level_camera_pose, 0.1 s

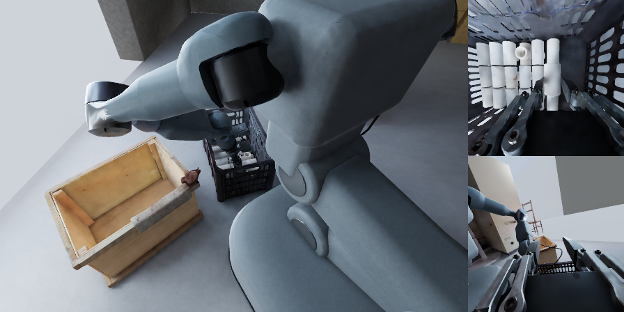R 95 423 840, -92 -6 -39, -40 15 91, 48. L 21 811 659, 27 95 18, 28 10 -96, 33. Camera 906, 0 75 66, 100 1 0
R524606460408494461460515591048 L505703415527595518528510404033

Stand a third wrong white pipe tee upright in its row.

L505704415527595518528510405022
